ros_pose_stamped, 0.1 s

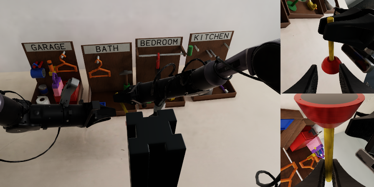R 338 23 157, 24 89 -38, -73 43 53, 8. L 286 53 146, 35 -85 -39, -37 -51 78, 28. Camera -132 -8 579, 76 -5 -65, -7 -100 0
right_pose: {position: {x: 0.3383, y: 0.0230, z: 0.1574}, orientation: {x: -0.281, y: 0.781, z: 0.456, w: 0.320}}
right_gripper: {position: 0.0078}
left_pose: {position: {x: 0.2864, y: 0.0533, z: 0.1456}, orientation: {x: 0.830, y: -0.071, z: 0.254, w: 0.491}}
left_gripper: {position: 0.0278}

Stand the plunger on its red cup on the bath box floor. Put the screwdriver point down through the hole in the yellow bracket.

right_pose: {position: {x: 0.3383, y: 0.0229, z: 0.1574}, orientation: {x: -0.282, y: 0.781, z: 0.456, w: 0.320}}
right_gripper: {position: 0.0000}
left_pose: {position: {x: 0.2876, y: 0.0495, z: 0.1482}, orientation: {x: 0.824, y: -0.077, z: 0.254, w: 0.500}}
left_gripper: {position: 0.0280}
